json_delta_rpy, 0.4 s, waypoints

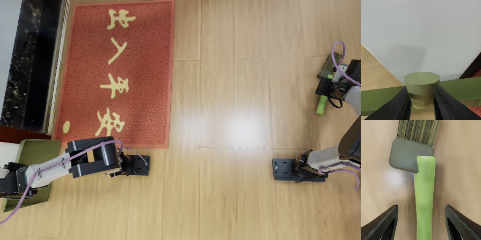R 324 -478 40, 36 -11 -93, -30 -95 0, 55. L -50 723 244, 14 84 -52, 97 -22 -10, 24. Camera 1 -5 1001, 19 13 -97, 3 -99 -13

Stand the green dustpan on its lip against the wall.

{"right": {"position": {"x": 15.0, "y": -7.0, "z": -17.4}, "rotation": {"roll": -0.8, "pitch": -2.0, "yaw": -0.1}, "grip": 0.61}, "left": {"position": {"x": -1.1, "y": 11.2, "z": -3.7}, "rotation": {"roll": 0.5, "pitch": -0.2, "yaw": 0.8}, "grip": 0.00}}
